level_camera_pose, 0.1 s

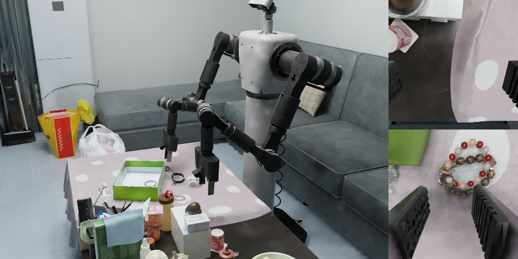R -138 845 1878, -13 99 -4, -34 0 94, 34. L 47 725 1344, 0 100 2, -36 -2 93, 80. Camera 916, 0 34 94, 100 0 0
R465711719487599496466500594034 L512681586500600502464498593080

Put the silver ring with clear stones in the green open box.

R465711719487599496466500594033
